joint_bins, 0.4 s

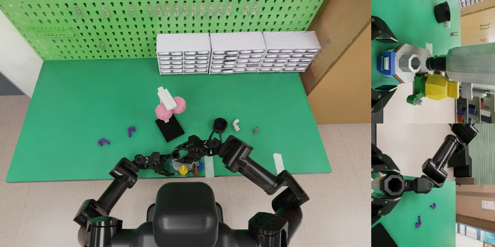R joints -31 -40 49 -118 -30 36 44, 376 39 218, -2 87 -50, 100 2 0, 44. L joints -10 33 -38 -78 13 -8 -58, 375 52 33, 2 -91 -41, -100 -2 0, 78. Camera 28 -7 1248, 45 0 -89, 0 -100 0

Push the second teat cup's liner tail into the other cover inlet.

130 128 130 131 130 123 128 74 126 121 125 133 124 128 131 185
